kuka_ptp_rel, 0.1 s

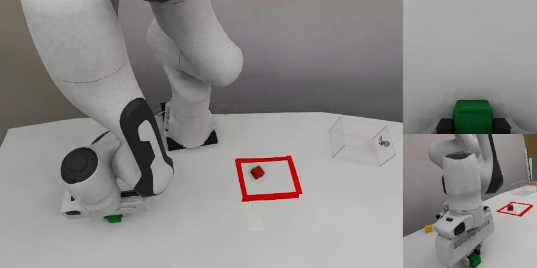R joints -46 20 0 -159 1 179 3, -262 -248 25, 0 0 -100, -100 9 0, 31. Camera -115 -508 728, 17 56 -81, 97 -22 6

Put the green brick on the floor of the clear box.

PTP_REL {A1 0.08, A2 -4.62, A3 -0.13, A4 -1.10, A5 -0.17, A6 -3.46, A7 0.11}
GRIP(26.0)
